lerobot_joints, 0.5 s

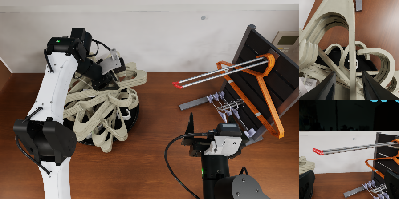R joints 55 37 30 22 58 -12, 244 -152 364, 99 -6 14, -6 -100 0, 95. L joints -3 130 143 -86 30 64, 473 135 239, 22 -53 -82, -95 -32 -5, 37. Camera -7 -7 779, 60 2 -80, 1 -100 -1
{"right_j1.pos": 55.5, "right_j2.pos": 37.4, "right_j3.pos": 30.0, "right_j4.pos": 22.3, "right_j5.pos": 57.8, "right_j6.pos": -12.4, "right_grip.pos": 100, "left_j1.pos": -3.5, "left_j2.pos": 129.8, "left_j3.pos": 143.1, "left_j4.pos": -85.7, "left_j5.pos": 30.5, "left_j6.pos": 63.7, "left_grip.pos": 39}

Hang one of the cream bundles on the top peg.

{"right_j1.pos": 55.5, "right_j2.pos": 37.4, "right_j3.pos": 30.0, "right_j4.pos": 22.3, "right_j5.pos": 57.8, "right_j6.pos": -12.4, "right_grip.pos": 100, "left_j1.pos": -4.3, "left_j2.pos": 128.8, "left_j3.pos": 140.9, "left_j4.pos": -84.5, "left_j5.pos": 29.9, "left_j6.pos": 62.1, "left_grip.pos": 0}
